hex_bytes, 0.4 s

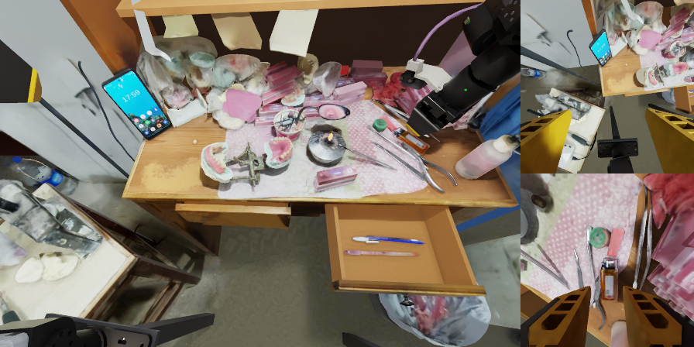R 317 397 331, -20 97 10, 79 10 61, 37. L -312 158 210, 7 89 45, 99 0 -16, 93. Camera 612, -5 87 49, 100 6 0

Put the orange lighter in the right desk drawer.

7FB8037FC7F18017FD9B3800800800800800800000
